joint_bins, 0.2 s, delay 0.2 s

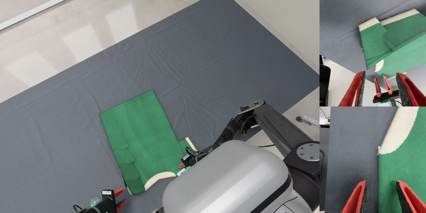R joints -15 147 -36 -67 -80 12, 156 -27 22, 8 50 -86, 100 -1 9, 33. L joints -10 103 -37 16 47 -124, 224 240 119, 0 -54 -84, 88 -40 27, 35. Camera 218 67 926, 27 -19 -94, -58 -82 0

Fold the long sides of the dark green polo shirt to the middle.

127 128 126 127 130 127 83 128 128 128 128 128 128 95
